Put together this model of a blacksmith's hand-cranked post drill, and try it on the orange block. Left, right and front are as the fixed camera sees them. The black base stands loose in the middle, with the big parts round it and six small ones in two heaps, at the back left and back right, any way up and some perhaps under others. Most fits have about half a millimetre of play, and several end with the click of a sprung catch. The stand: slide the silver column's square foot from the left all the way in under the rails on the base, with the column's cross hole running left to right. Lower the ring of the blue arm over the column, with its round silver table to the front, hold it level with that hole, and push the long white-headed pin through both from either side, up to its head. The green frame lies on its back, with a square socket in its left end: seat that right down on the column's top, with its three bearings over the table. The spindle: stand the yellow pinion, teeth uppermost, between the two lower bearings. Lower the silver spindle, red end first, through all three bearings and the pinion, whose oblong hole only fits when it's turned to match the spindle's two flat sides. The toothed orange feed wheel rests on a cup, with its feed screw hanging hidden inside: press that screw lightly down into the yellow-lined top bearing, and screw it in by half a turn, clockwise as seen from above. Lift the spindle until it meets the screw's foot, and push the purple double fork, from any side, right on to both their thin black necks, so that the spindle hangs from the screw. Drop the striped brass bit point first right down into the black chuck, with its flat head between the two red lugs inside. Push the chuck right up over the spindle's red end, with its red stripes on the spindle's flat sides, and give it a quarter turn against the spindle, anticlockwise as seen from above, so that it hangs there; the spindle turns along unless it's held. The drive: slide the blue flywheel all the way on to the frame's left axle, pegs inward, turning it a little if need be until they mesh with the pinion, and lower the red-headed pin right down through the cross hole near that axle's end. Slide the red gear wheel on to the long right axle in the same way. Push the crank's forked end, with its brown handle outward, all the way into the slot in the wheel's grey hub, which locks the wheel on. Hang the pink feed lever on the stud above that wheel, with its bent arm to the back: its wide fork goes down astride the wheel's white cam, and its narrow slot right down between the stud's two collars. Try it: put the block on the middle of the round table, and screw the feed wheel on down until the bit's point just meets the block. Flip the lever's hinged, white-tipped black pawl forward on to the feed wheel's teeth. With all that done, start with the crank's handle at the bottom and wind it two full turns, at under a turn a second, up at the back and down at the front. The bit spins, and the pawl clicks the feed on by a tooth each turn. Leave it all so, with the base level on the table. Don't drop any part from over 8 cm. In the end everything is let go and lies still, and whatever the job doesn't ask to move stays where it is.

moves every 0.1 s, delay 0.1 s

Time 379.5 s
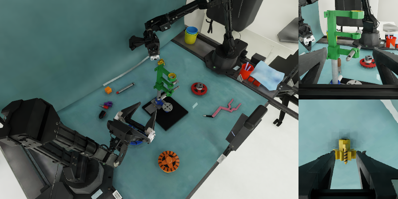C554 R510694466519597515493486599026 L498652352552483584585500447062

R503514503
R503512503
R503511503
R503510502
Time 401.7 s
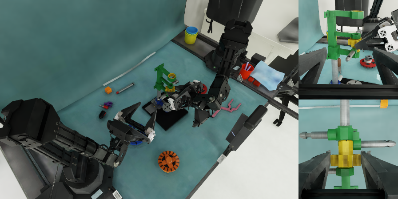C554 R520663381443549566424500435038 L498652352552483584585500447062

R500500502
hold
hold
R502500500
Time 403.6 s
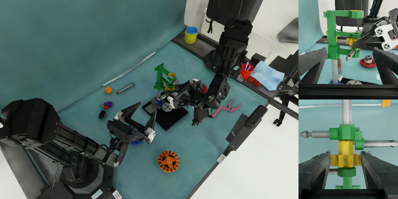C554 R520662382443548567423499436038 L498652352552483584585500447062

R501502497
R501502498
R500502499
hold
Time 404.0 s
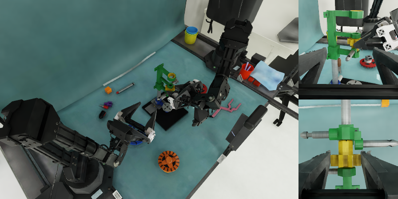C554 R520663381443548567424499435038 L498652352552483584585500447062

hold
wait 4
R500500500500500500514
R500499500500500500513
R500500500500500500510
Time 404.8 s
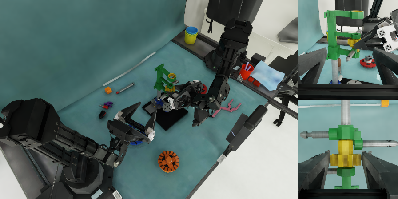C554 R520663381443548567424500435048 L498652352552483584585500447062

hold
R507494492
R514488483
R518479482496501499500
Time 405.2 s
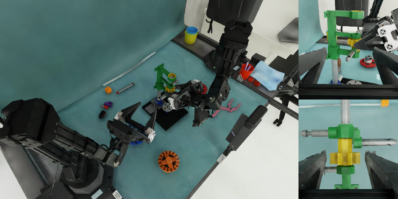C554 R522661379443548567423500436050 L498652352552483584585500447062

R517474484492501499500
R508470494487504498474
R499468503483506498474
R496466507481506499486
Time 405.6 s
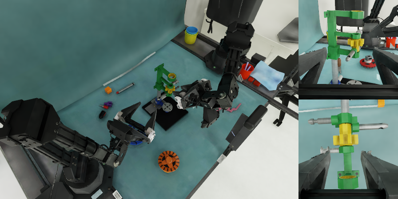C554 R526654374446557562422495437026 L498652352552483584585500447062

R494462509479507500500
R494462508478507500500
R495464507479506500500
R495465508479506501500
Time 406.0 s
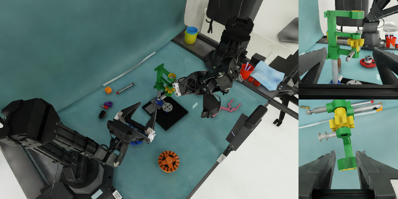C554 R525646376450568554419484444025 L498652352552483584585500447062

R496465508478507501500
R495463509477508501500
R495463509477509501500
R495463509476509501500
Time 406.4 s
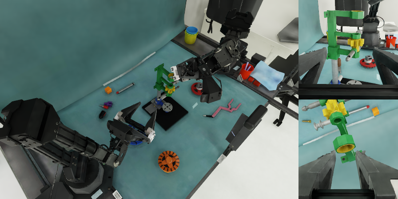C554 R523635378454580538414471457025 L498652352552483584585500447062

R495464510476509501500
R495466510476510501500
R494466510476511501500
R494468509477512501500
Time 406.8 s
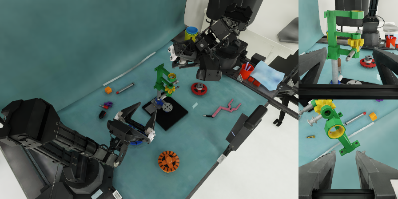C554 R522627380457588522410462476025 L498652352552483584585500447062

R494470509478512501500
R494471510478512501500
R494472510478513501500
R494474510479514500500
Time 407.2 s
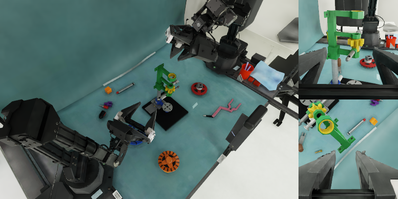C554 R520619383459591507409459499025 L498652352552483584585500447062

R494476509479514499500
R494478510480515499500
R494479510480516499500
R494483509482516498500
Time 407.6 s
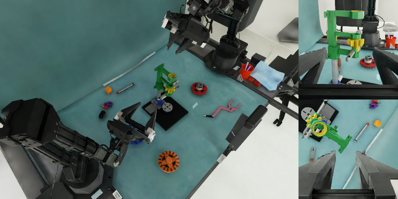C554 R517614385461592495410463525025 L498652352552483584585500447062

R494488510483516496500
R493490510484517496500
R494490511484517496500
R494494509485517495500
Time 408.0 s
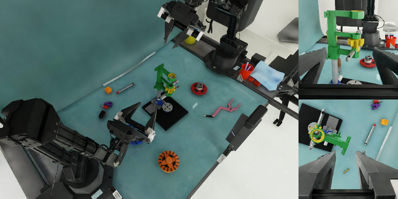C554 R515612388463592486417474549025 L498652352552483584585500447062

R494495510486518494500
R494497510486518494500
R494498509487518494500
R494499509487518493500
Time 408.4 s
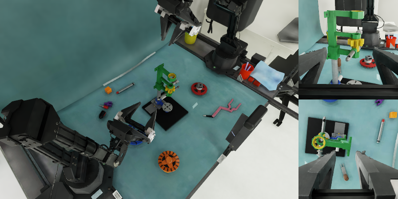C554 R513611391465592481427486567025 L498652352552483584585500447062

R494500510488518493500
R494501509489518493500
R495501509490516494500
R497501506492512495500
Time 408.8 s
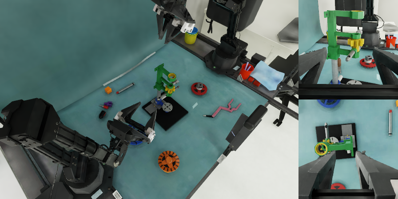C554 R511613393468592476445502584025 L498652352552483584585500447062

R497501507493511495500
R497502507493512495500
R497502507492513495500
R498501505494509497500
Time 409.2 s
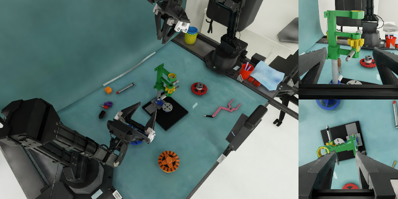C554 R510614395470592475458511590025 L498652352552483584585500447062

R499498504496504499500
R500497502498502499500
R501497502
R500497502
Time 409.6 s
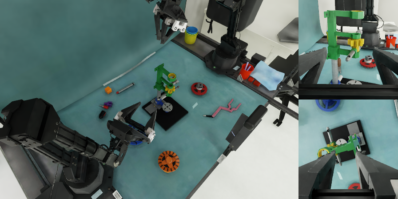C554 R510614396470592474461513591025 L498652352552483584585500447062

R499497501
R499497501
R500497500
hold
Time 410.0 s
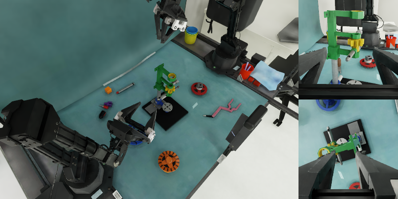C554 R509614396471592474462514591025 L498652352552483584585500447062

hold
hold
R498502503497507498500
R495507506494514495500
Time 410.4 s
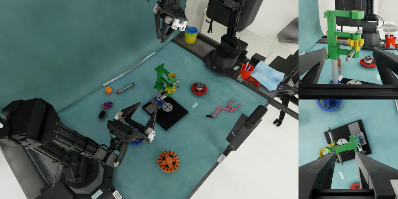C554 R509614396470591473464516592025 L498652352552483584585500447062

R493511509493518492500
R493513510493518491500
R494514509494518491500
R495515509494518491500
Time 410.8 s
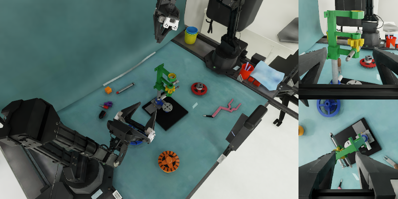C554 R506617398472591471489527596025 L498652352552483584585500447062

R495515509494518491500
R495517510495519490500
R494517510495519490500
R494518508495518490500
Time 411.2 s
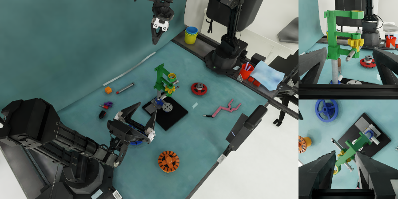C554 R504622401474592470516535592025 L498652352552483584585500447062

R494520509496518490500
R494522508496518490500
R494525508496519489500
R493526508497519489500
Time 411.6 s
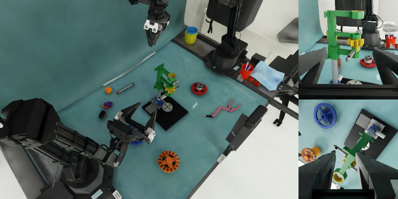C554 R502626403477592469538538584025 L498652352552483584585500447062

R493527510498519489500
R492528509498519489500
R493531509498519489500
R492533509498519488500
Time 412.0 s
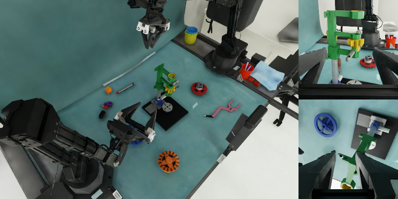C554 R499632406479593470564536567025 L498652352552483584585500447062

R492533509498519488500
R493533509498519489500
R493534509499519489500
R493534510499519488500
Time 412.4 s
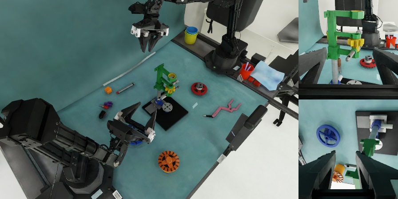C554 R496639409481594470583531547025 L498652352552483584585500447062

R493535510499519488500
R493535510499519488500
R493535511500519489500
R494536510500519489500
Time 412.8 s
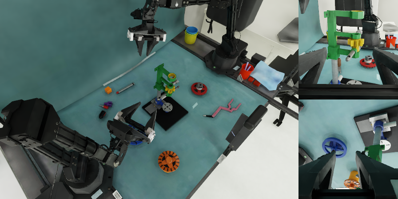C554 R493647412484595471594523523025 L498652352552483584585500447062

R494537511500519489500
R495537511500520489500
R494538512500520489500
R494538512501519489500
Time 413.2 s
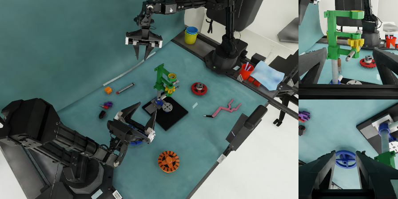C554 R490656415486595473599514498025 L498652352552483584585500447062

R494538512501520489500
R495539513501520489500
R495540513501520489500
R495540514502520489500
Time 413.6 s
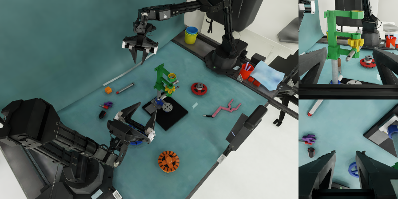C554 R486665419489596475596504472025 L498652352552483584585500447062

R495541515502520490500
R495541513502520490500
R495540513502520490500
R494540513502520491500
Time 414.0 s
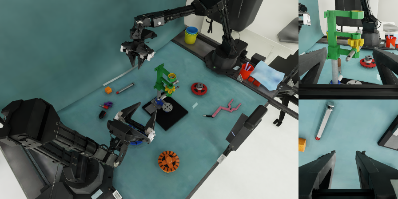C554 R482676423491597478585496448025 L498652352552483584585500447062

R492539514502520492500
R492537514502519493500
R496527509501512495500
R496523508501510496500
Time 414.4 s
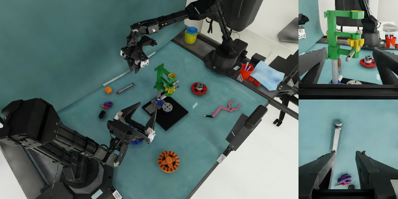C554 R479686427493598480570491430025 L498652352552483584585500447062

R497522506501509495500
R498522506501509495500
R498517506501507496500
R499514503501504497500
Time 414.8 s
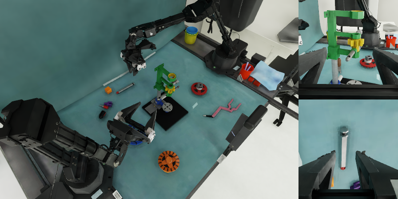C554 R477692429494598481562489422025 L498652352552483584585500447062

R502514501502501498500
R503514499501501498500
R504515498501500497500
R506517497501500496500
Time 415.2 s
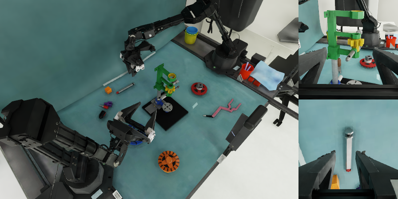C554 R475694429493598482560490421025 L498652352552483584585500447062

R506515497501500496500
R506512497501500497500
R506509497
R506508497501499497500
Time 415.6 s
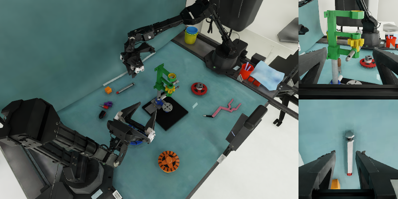C554 R475695429493598482559490420025 L498652352552483584585500447062

R507508497501499497500
R507508497501499497500
R506506498
R505505498
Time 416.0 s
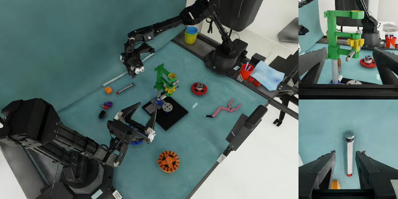C554 R476696429494598482559489420025 L498652352552483584585500447062

R503504500
R502502500
hold
hold
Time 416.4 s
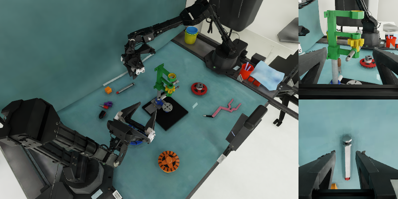C554 R477697428496598483559489420025 L498652352552483584585500447062

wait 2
R499503499
R499506498500500501500
R498506498
R498506498
R499508498
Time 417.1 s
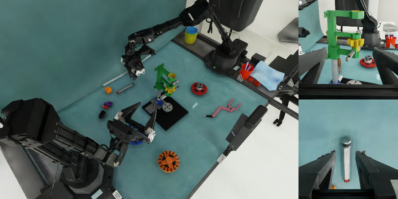C554 R477699428495598483560489420025 L498652352552483584585500447062

R499508499
R499508499
R499508499501500501500
R499507499
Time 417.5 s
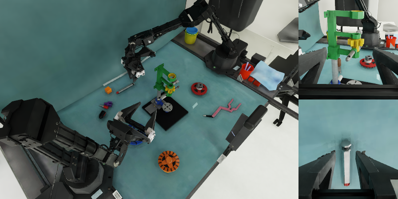C554 R477702427495598483560489420025 L498652352552483584585500447062

R499507498
R499508498
R499507499
R499508500
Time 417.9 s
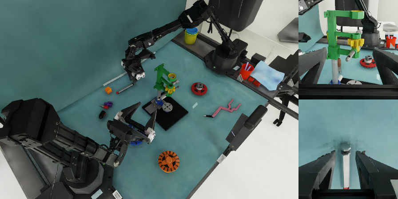C554 R477704427495599484560490420025 L498652352552483584585500447062

R500508499
R500507499
R499507499
R499508500
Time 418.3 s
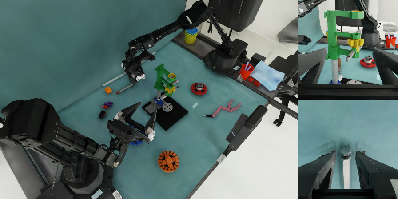C554 R477706426495599484560490420025 L498652352552483584585500447062

R500506500
R501505500501500500500
R500503501
hold
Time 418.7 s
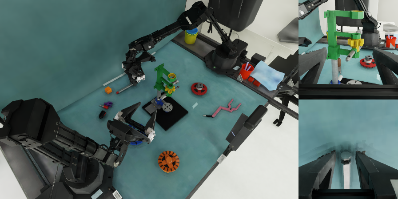C554 R477708427495599484559490420025 L498652352552483584585500447062

R500500500
hold
R500500500
R500498500
R500497500
R500496500
R499495500
R499494500
R499495500
R498495499500500501475
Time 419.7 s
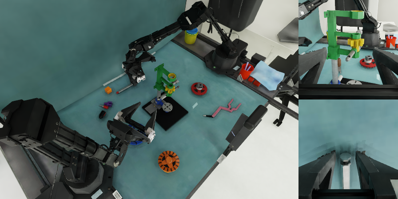C554 R477708427496599485559490420025 L498652352552483584585500447062

R498494499500500501475
R497494500499500501488
R497494500499500501488
R497495500500500501488
R497495500
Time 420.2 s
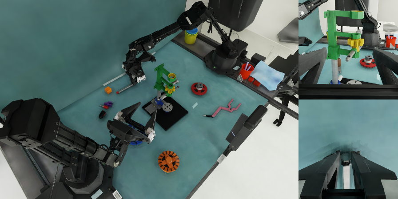C554 R478708427496599485559490420013 L498652352552483584585500447062

R497496500
R497496500
R497496500
R499498500
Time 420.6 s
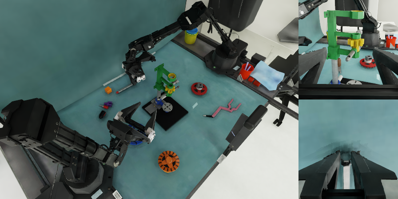C554 R477708427496599485559490420013 L498652352552483584585500447062

R499498500
R499498500
R499498499
R499498499
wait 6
R500487499
R500475500
R499459501502497503490
R499452502503493504490
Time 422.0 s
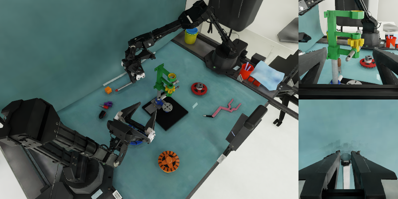C554 R477700427494599486560492420013 L498652352552483584585500447062

R499448502506489507490
R499447502509486510490
R500451501511484511490
R500456500512483510490
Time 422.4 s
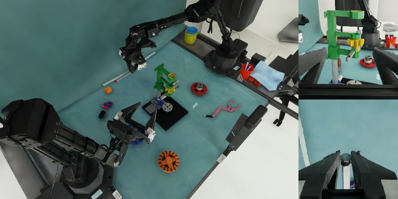C554 R476681427485599493571506430013 L498652352552483584585500447062

R501461500513483509490
R502463499513484510490
R503466499514484509490
R504469499514484508490
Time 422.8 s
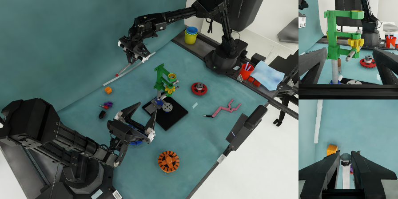C554 R477667427473596504581525447013 L498652352552483584585500447062

R506473498515484507490
R507474497515484507490
R507476497516484506490
R509479496517484505490
